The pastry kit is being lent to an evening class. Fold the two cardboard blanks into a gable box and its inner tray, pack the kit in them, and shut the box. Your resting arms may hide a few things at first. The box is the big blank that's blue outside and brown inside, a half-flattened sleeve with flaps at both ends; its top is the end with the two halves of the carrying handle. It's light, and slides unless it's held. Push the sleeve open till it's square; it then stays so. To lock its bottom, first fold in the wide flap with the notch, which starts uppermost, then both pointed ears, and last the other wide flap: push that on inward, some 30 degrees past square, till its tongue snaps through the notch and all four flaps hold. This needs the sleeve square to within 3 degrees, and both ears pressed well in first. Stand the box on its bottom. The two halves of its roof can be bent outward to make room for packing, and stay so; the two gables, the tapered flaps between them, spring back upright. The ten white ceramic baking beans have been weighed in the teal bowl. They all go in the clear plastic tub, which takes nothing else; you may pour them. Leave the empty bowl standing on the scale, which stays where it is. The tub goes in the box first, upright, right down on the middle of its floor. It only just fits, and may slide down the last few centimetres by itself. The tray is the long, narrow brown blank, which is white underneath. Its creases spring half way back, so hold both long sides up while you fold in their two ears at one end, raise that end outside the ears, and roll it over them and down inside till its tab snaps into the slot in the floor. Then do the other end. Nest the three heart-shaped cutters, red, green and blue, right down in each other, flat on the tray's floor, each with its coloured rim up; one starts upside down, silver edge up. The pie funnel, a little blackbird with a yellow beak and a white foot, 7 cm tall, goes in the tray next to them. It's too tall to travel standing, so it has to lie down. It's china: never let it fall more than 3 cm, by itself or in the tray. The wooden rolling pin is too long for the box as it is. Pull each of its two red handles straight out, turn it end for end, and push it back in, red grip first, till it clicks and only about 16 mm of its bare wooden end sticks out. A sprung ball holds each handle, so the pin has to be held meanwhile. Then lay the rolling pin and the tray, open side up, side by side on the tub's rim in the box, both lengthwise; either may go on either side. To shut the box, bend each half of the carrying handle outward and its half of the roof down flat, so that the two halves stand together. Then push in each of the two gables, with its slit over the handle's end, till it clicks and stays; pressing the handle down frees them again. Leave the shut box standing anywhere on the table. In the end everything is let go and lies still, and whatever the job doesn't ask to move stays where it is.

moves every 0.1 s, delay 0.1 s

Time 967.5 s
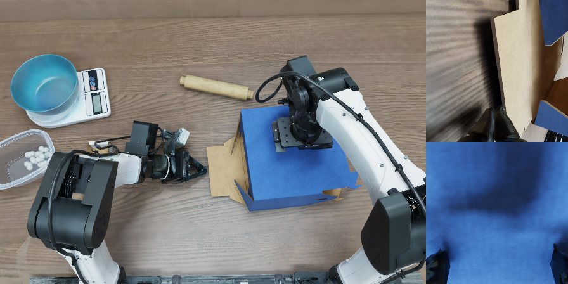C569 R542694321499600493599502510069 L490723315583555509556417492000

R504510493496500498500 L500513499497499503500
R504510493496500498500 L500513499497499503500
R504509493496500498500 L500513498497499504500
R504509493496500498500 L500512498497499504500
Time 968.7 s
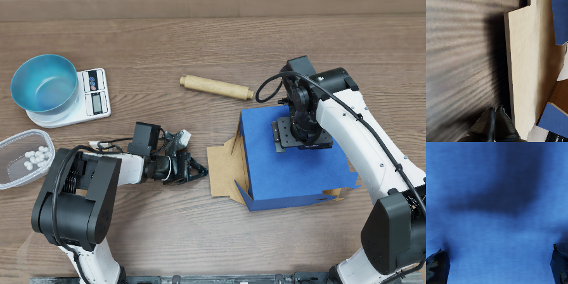C569 R542694321499600493599502510069 L491725315583556508556418494000

R504510493496500498500 L498504500
R504510493496500498500 L498504500
R504510493496500498500 L498504500
R504510493496500498500 L498504500
R504509493496500498500 L498504500
R504510493496500498500 L504503501
R504510493496500498500 L509502501
R504509493496500498500 L513501502
R504510493496500498500 L514500502
R504510493496500498500 L513488504501499501500
R504509493496500498500 L513475506503500500500
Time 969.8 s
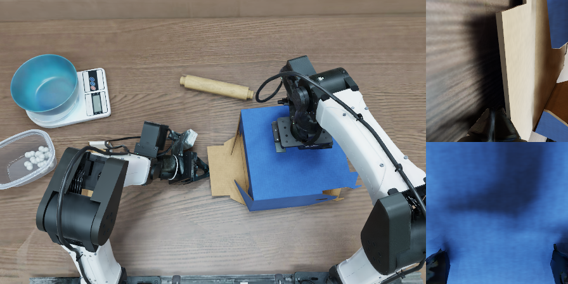C569 R542694321499600493599502510069 L495725315582557507557418494000

R504510493496500498500 L513467507504500500500
R504510493496500498500 L514460508505500498500
R504510493496500498500 L518454511506500495500
R504509493496500498500 L522451511507501494500
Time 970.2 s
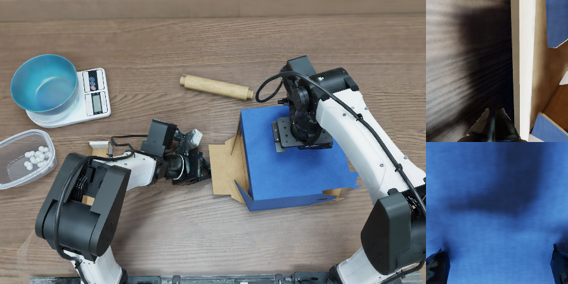C569 R542694321499600493599502510069 L497723314578562507562422497000

R504510493496500498500 L525455509505501494500
R504510493496500498500 L526459508504501494500
R504510493496500498500 L528462508504501493500
R504510493496500498500 L531461508504502493500
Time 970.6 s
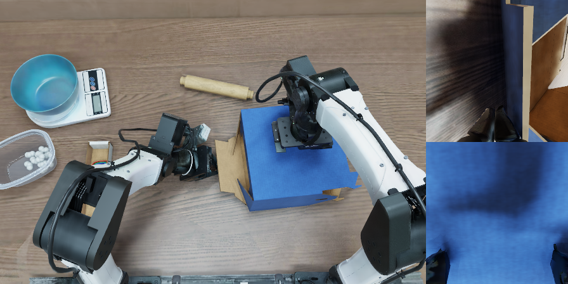C569 R542694321499600493599502510069 L502718315577563507564423498000

R504510493496500498500 L533464507504502492500
R504510493496500498500 L534466508504502492500
R504509493496500498500 L534472507504501493500
R504510493496500498500 L538473508504502492500
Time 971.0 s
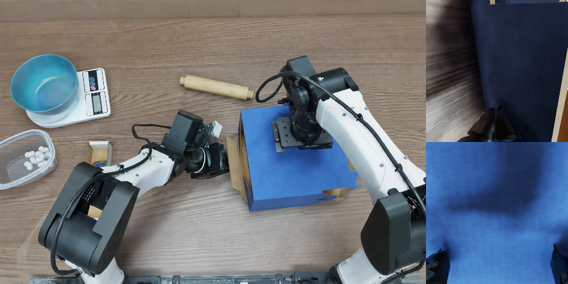C569 R542694321499600493599502510069 L509716316576564508564424498000

R504510493496500498500 L538478507503503492500
R504509493496500498500 L536483507502502492500
R503510493496500498500 L533487506503502492500
R502510493496500499500 L532490504503502493500
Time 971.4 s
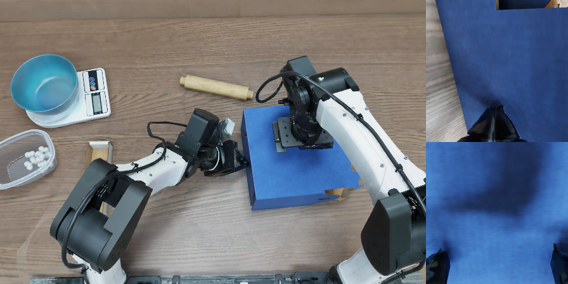C569 R543694321500600494600501510069 L517716318577563509564423498000

R501510493496500499500 L525488502502503494500
R501510493496500499500 L518486501501503494500
R501510493496500499500 L514484500502503494500
R501510493496500499500 L513483500502503494500
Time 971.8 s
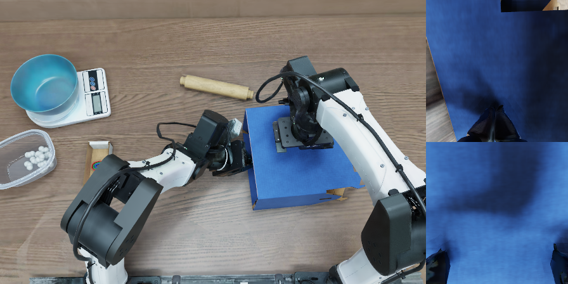C569 R543694321500600494600501510069 L521717319577563510563422498000

R501510493496500499500 L498481499502503494500
R501510493496500499500 L483477498503503494500
R501510493496500499500 L473475496503503494500
R501510493496500499500 L463471495503503494500
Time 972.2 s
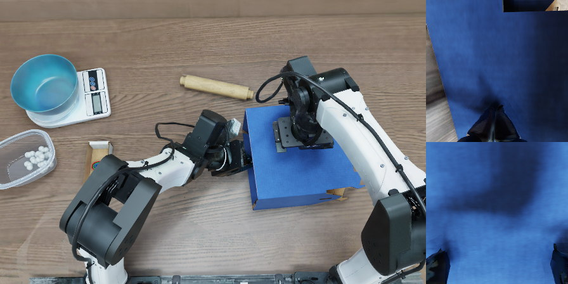C569 R543694321500600494600501510069 L519717318577563510563422499000

R501510493496500499500 L462467496505504494500
R501510493496500499500 L470467497506504493500
R501510493496500499500 L469460498508505493500
R501510493496500499500 L464456495507505494500
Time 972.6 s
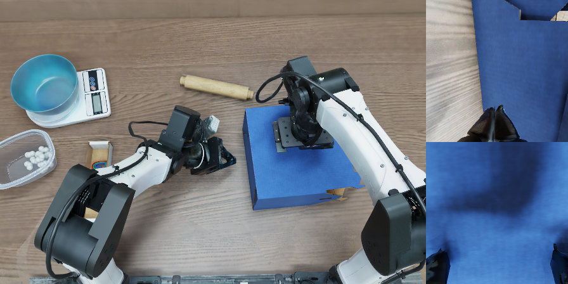C569 R543694321500600494600501510069 L507712318577563510563422501000

R501510493496500499500 L468459496508505493500
R501510493496500499500 L479463499510506492500
R501510493496500499500 L488470497508506493500
R501510493496500499500 L491473498507505494500
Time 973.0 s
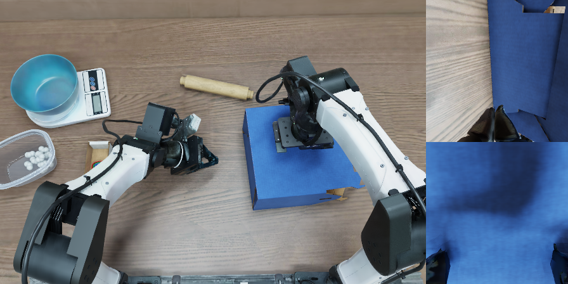C569 R543694321500600494600501510069 L497707316577563508563422502000

R501510493496500499500 L493471501508504493500
R501510493496500499500 L493471502508503493500
R501510493496500499500 L493471502508503494500
R501510493496500499500 L493472502507503494500
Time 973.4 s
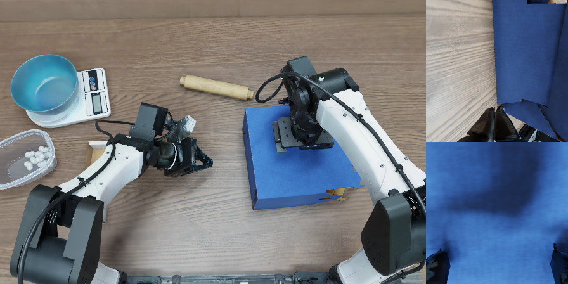C569 R543694321500600494600501510069 L494706314578563506563422501000

R501510493496500499500 L495472503508503494500
R501510493496500499500 L498474504508502493500
R501510493496500499500 L500475504508502493500
R501510493496500499500 L500476503507501494500
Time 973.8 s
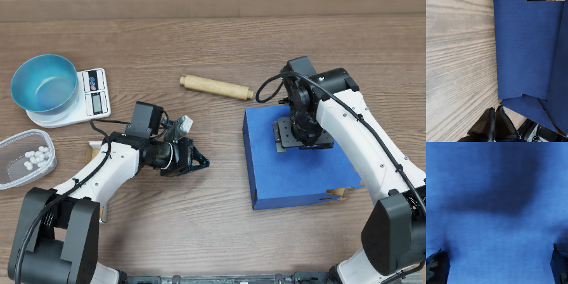C569 R543694321500600494600501510069 L492705314578563506563422500000

R501510493496500499500 L500476503507501494500
R501510493496500499500 L500477503507501494500
R501510493496500499500 L500482502505501495500
R501510493496500499500 L501490501502501497500
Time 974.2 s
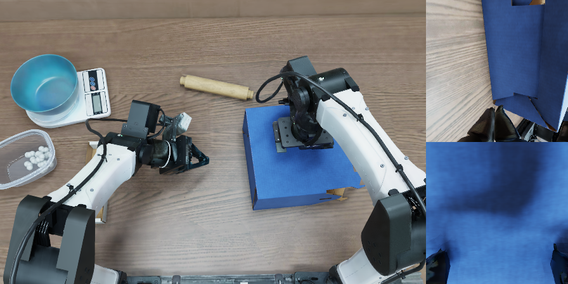C569 R543694321500600494600501510069 L492701315580560508560420497000

R501510493496500499500 L501495501
R501510493496500499500 L500497501
R501510493496499499500
R501510493496500499500
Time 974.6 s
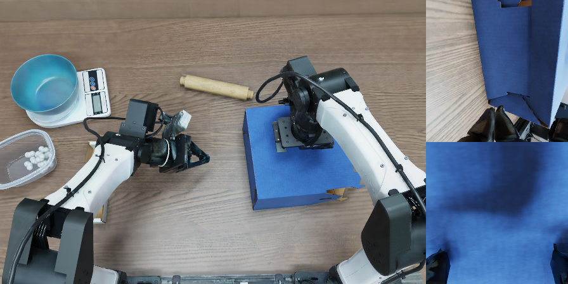C569 R543694321500600494600501510069 L492699315581558508558419495000

R501510493496500499500
R501510493496500499500
R501500497499500500500 L486494499504495504514
R501491501501500501500 L473487497507491507508
R501486503503500502500 L468487496507489509500
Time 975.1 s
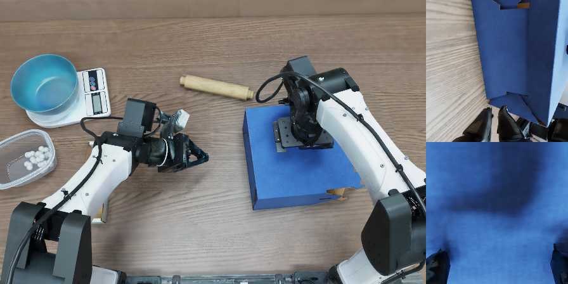C569 R543694321500600494600501510069 L490696316581558512559419494007

R507474504503500502486 L463491495507487513500
R513462503503500502486 L458493495507485516500
R518462508508502507487 L455492496509484517509
R522469510512504513493 L455492497509484517509
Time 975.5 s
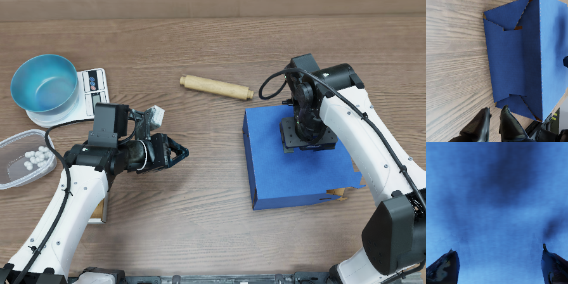C569 R546690319501600490600500508054 L479686315572563530567426493009

R519475506511503513500 L464501496505487514505
R515481503511502515500 L464501497504487514506
R513488503512501517500 L463499497504487514506
R512490502511502517500 L465498498505488513500
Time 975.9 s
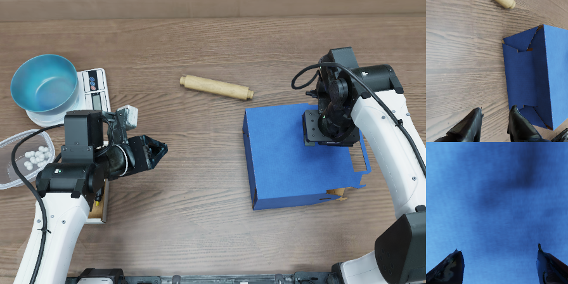C569 R553687321490599499599510501050 L467679315558566547576436496019

R513488501512502518500 L463494499506487514505
R512486503513502519500 L461492498506486514505
R510486502512501517500 L465493499505488513500
R509488503513501518500 L464490500506488513506
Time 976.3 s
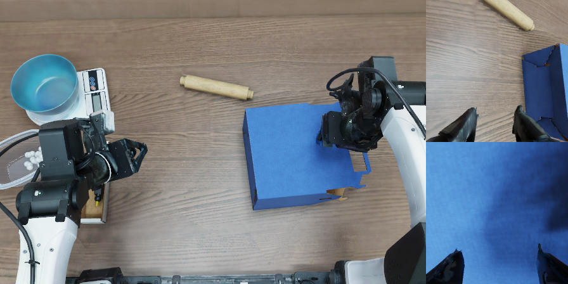C569 R560688322475597507596526494050 L456675313544568559583445501025

R510490504514501519500 L461488500507487514506
R510489504512501517500 L465489500506488513500
R511488505514501518495 L463490500506487513506
R514488507516503520495 L458493499505486514506
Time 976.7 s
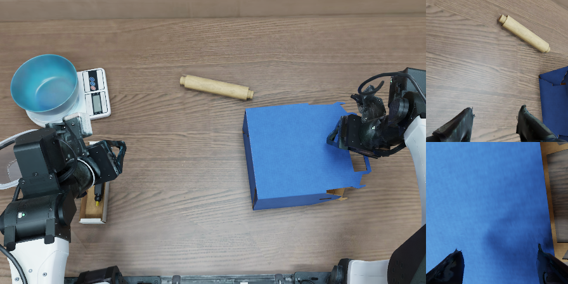C569 R565689322461591516591541490049 L445669312529566570588454507032

R518488506517505523500 L468498500502489511500
R518487507519504524500 L481501501500494508500
R517486509520504524500 L491504502498497505500
R517488509520504524500 L493504502498497503500
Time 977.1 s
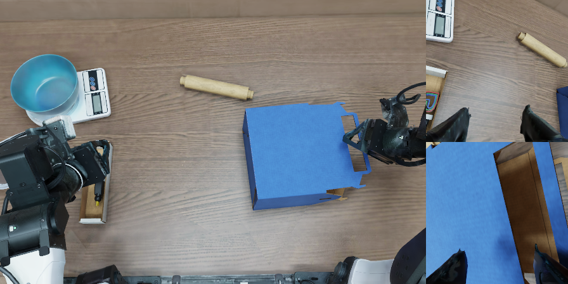C569 R573689324446578531579560486046 L438667312517564575591461513036

R519486510520504524500 L494504502498497502500
R521484511521505523500 L494504502498497502500
R514483510518503516500 L496504502
R513482510519503515495 L497502502
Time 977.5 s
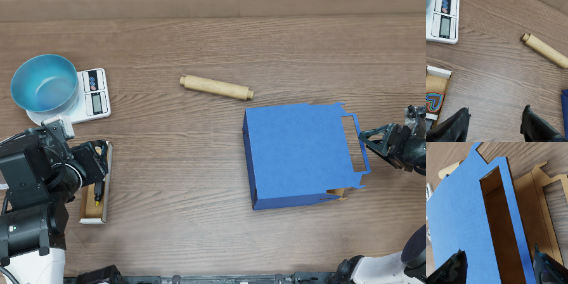C569 R581690325433560545561578487046 L437667312514565575592463515036

R514483509518503514495 L498501501
R517487508517504514500
R513490507515503510500
R508491507514502507500
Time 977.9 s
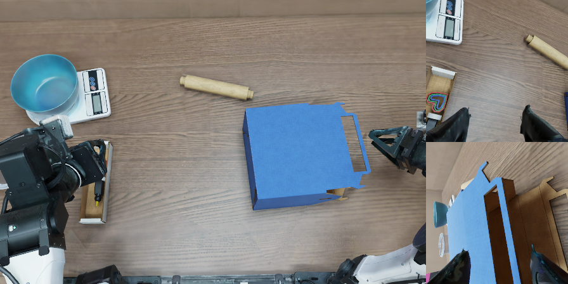C569 R585690327428545553549587492041 L436667312512565575592464516036

R505492506513502505500
R505495505512502505500
R506496504510502505500
R506497504510502504500
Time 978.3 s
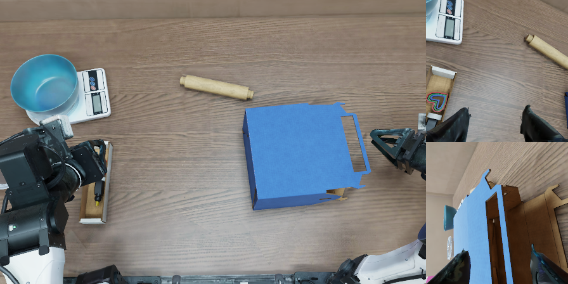C569 R585691328427538557544590497041 L436667312512566575592464516036

R506497504510502503500
R505494503509502503500
R505491502508502502500
R505490502507501501500
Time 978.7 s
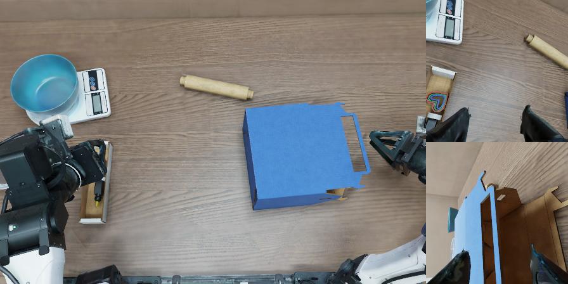C569 R586693328426534558541591499041 L436667312512566575592464516036

R506490503507501500500
R506490503507501500500
R506489503507501500500
R505490503506501500500
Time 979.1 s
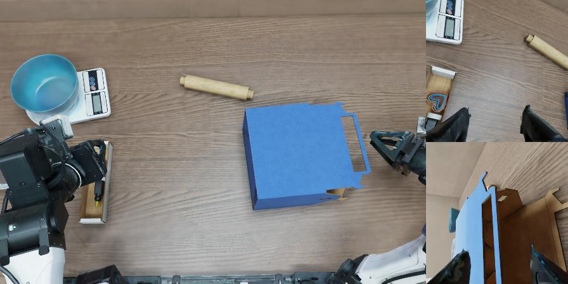C569 R586692328426532559540592501041 L436667312512566575592464516036

R504492503504501499500
R503494503
R502495502
R502496502
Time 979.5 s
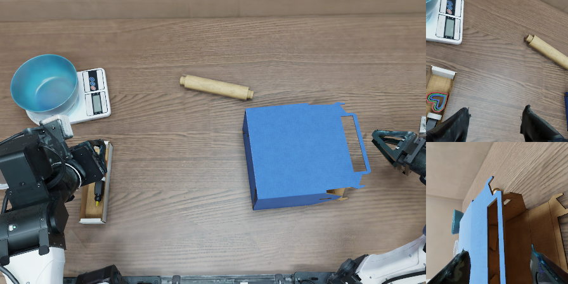C569 R587691328426529561539592503041 L436667312512566575592464516036

R502496502
R502496501
R501497501
R501497501
R500497500
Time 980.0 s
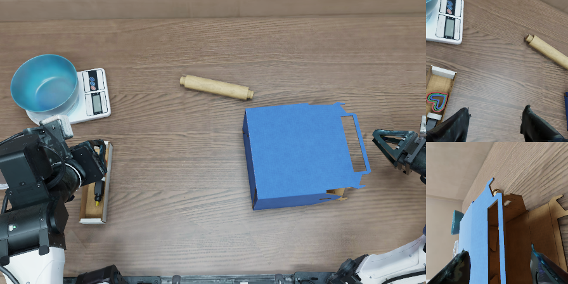C569 R587691329427529561540592503041 L436667312512566575592464516036

R500498500
hold
hold
hold
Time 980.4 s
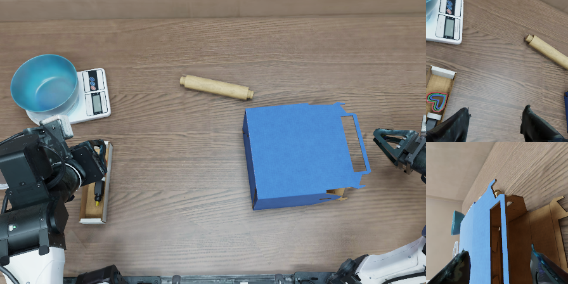C569 R587690329427530561540592504041 L436667312512565575592464516036

R489505498500498500500
R479510497
R473513494
R467515491494498505500
R473516493493499506500
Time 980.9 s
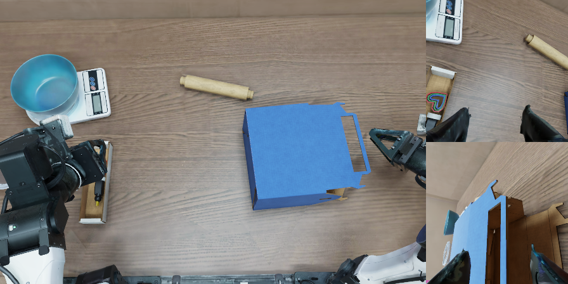C569 R584691329428530563545589509041 L436667312513565575592464516036

R478516494493500506500
R483514494493500506500
R486511493493500506500
R488509493495500505500
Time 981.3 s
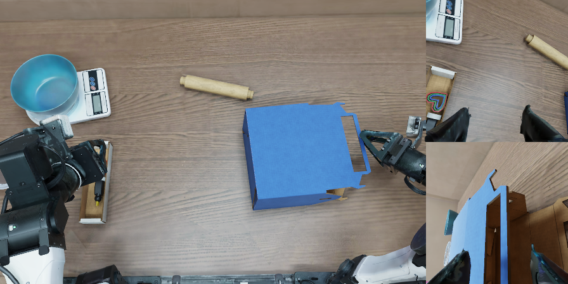C569 R581693329428530563544590507041 L436667312513565575592464516036

R489508493496499504500
R489508493496499503500
R489508494496498503500
R491506495497499503500
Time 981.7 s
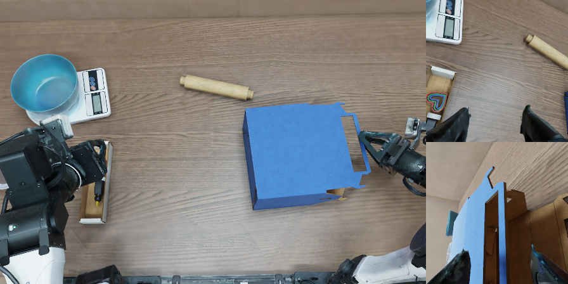C569 R580694329428530563542591506041 L436667312513565575592464516036

R495504497
R497503498
hold
R499500500500499500460
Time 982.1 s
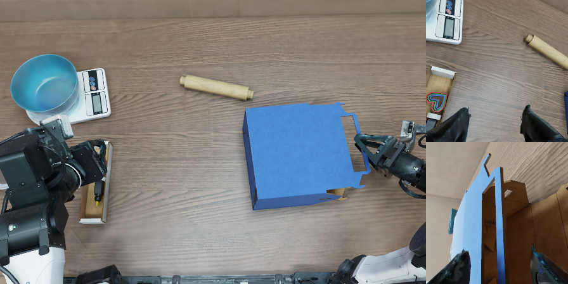C569 R578695328427530561540592503041 L436667312513565575592464516036

R500500500500500499460
R500500500500500499485
R501500500500500499494
R501500500500500499494
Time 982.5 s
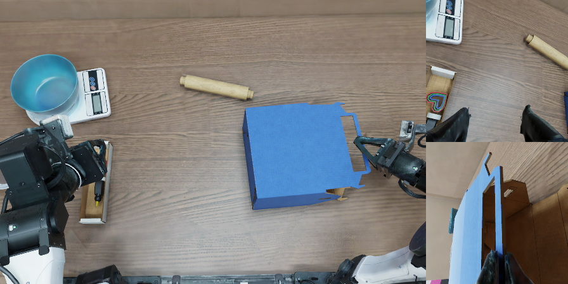C569 R578695328427529561540592504006 L436667312513565575592464516036

R501500500500500499494
R493484499501499493494
R486468498502498487494
R479456499504498483495
R478456501503499482495
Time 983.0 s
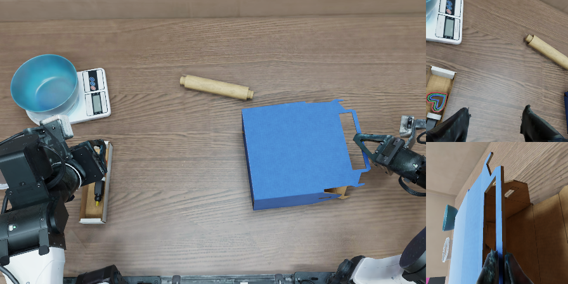C569 R575689327428535561549587508006 L436667312513565575592464516036

R477463501500501482495
R476466501499502482495
R476466502500503482495
R476465503501504481495
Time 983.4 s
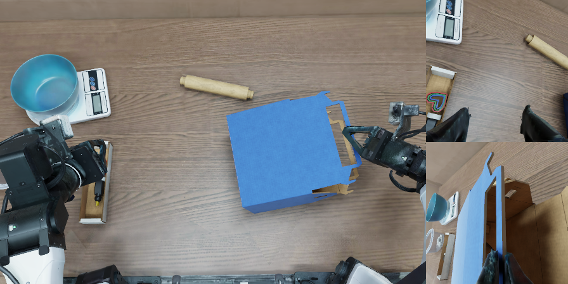C569 R564676326434546559565574515006 L436667312513565575592464516036

R475467502501505481495
R475468502502505480495
R475473504501506480495
R475476505501507480495
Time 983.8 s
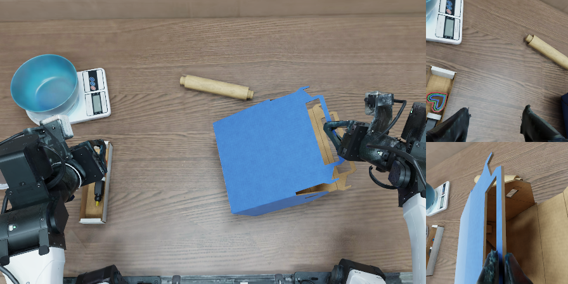C569 R550667324442557558578559519006 L436667312513565575592464516036

R489484507501508485495
R489486507502509485495
R483488506502508483495
R486488506501507486495
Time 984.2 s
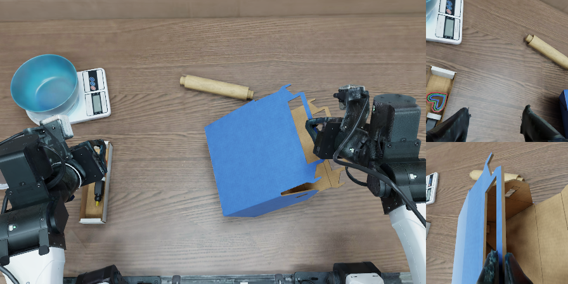C569 R540662323452565558587545522006 L436667312513565575592464516036

R487490506502508485495
R482491506502509483495
R484492506502507486495
R484494507503509485495
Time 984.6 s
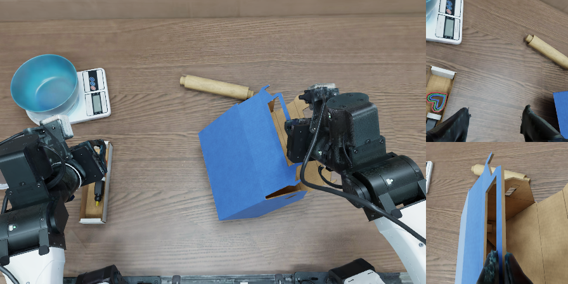C569 R530659321460570559592531525006 L436667312513565575592464516036

R480495506504509483495
R482495506504508485495
R483497506504508485495
R479498505505508484495
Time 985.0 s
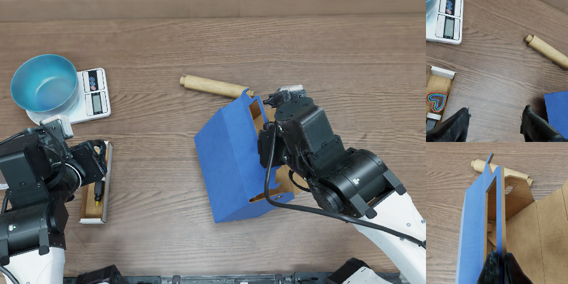C569 R520659319471574560595516526006 L436667312513565575592464516036

R481498505505507487495
R479500505505508487495
R476499504506508486495
R478499505505507489495
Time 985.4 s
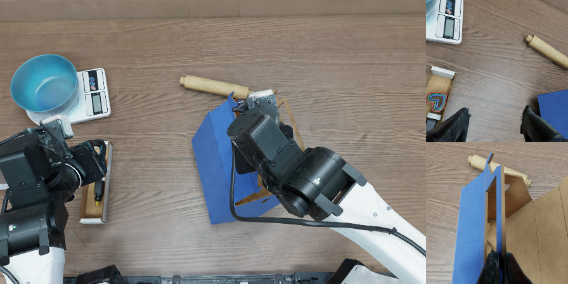C569 R511659317482576562596502527006 L436667312513565575592464516036

R477501505506507489495
R474500504507507488495
R476500504506506490495
R477501505507506491495
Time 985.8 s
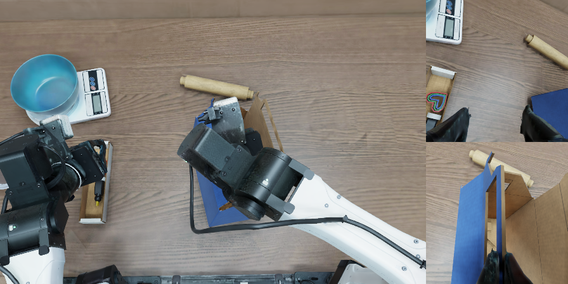C569 R502662315492577564596488527006 L436667312513565575592464516036

R480500506507506491495
R477501505507505491495
R481500506507505493495
R486499507507505494495
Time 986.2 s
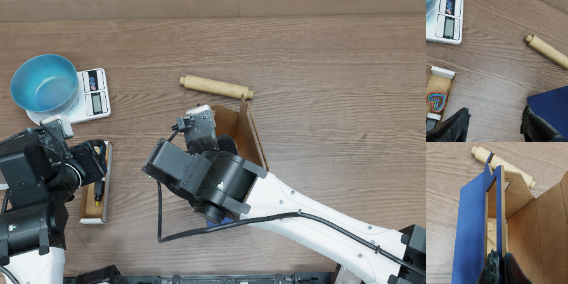C569 R494664314500576565594477526006 L436667312513565575592464516036

R488498508506505495495
R488499507506505495495
R488501506505504496495
R488502506505504496495
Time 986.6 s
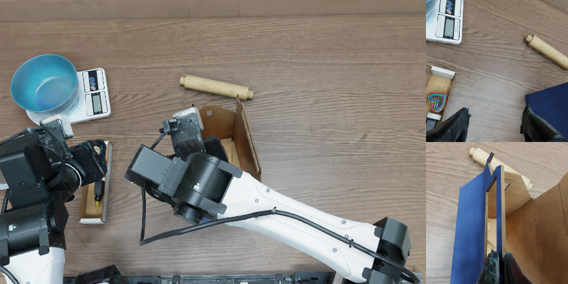C569 R491664314506574567593471524006 L436667312513565575592464516036

R489503506505503496495
R488504505504503496495
R490504505504503496495
R492503505503503497495
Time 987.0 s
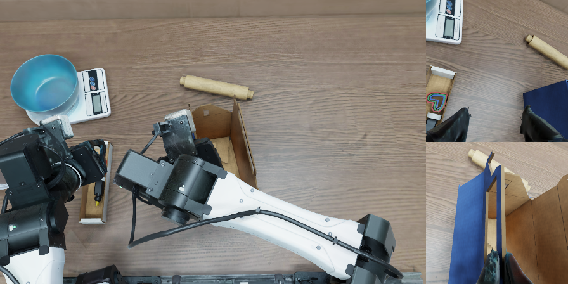C569 R489665314509572569592468522006 L436667312513565575592464516036

R494503505503502498495
R495503505502502499495
R495503505502502499495
R495503505502502499495
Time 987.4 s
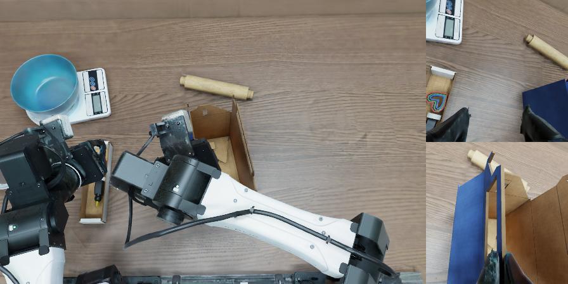C569 R488665314510572569592467521006 L436667312513565575592464516036

R497502504502502499495
R498502503
R499501502
hold
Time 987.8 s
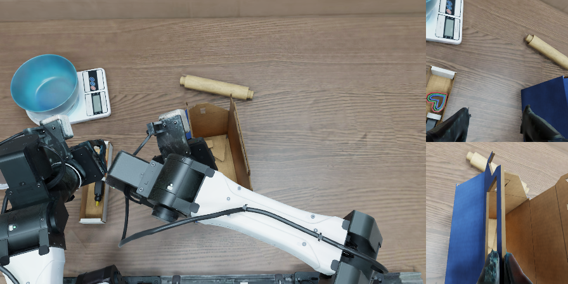C569 R487665315512570570592465520005 L436667312513565575592464516036

hold
hold
hold
hold
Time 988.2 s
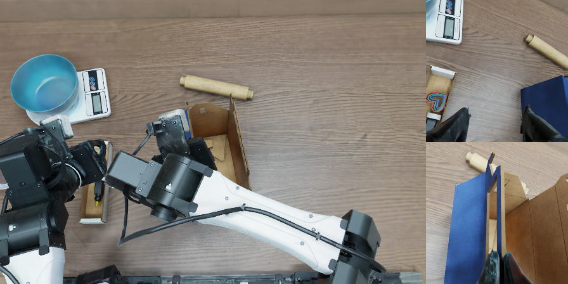C569 R487666315512570570592465519005 L436667312513565575592464516036

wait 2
R491497498500499501495
R482494495
R477493494500498503495
R477493494500499504495
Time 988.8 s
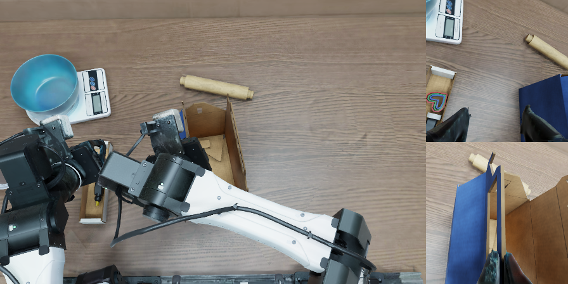C569 R483665314512570570592465519005 L436667312513565575592464516036

R483493496499500504495
R486494498499501505496
R492496498499501504496
R496496498
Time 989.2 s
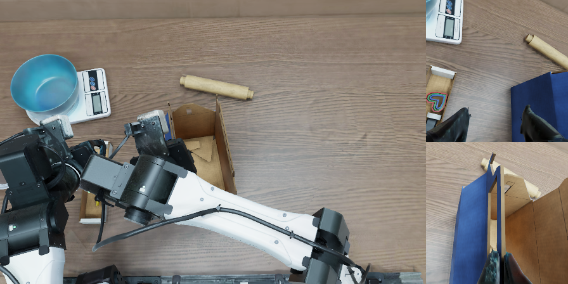C569 R477664314509571570593468520005 L436667312513565575592464516036

R499497498
R499497498
R500497498
R500497498
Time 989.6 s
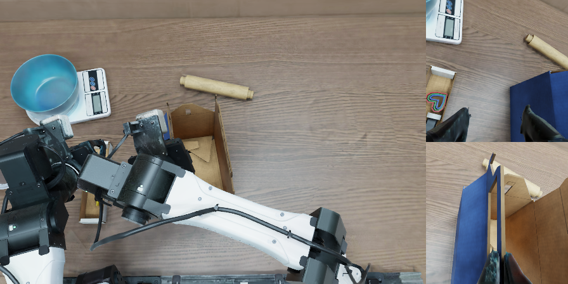C569 R477664314509571570593469519005 L436667312513565575592464516036

R500497498500499501528
R500497499500499501528
R500497499500500500517
R501497499
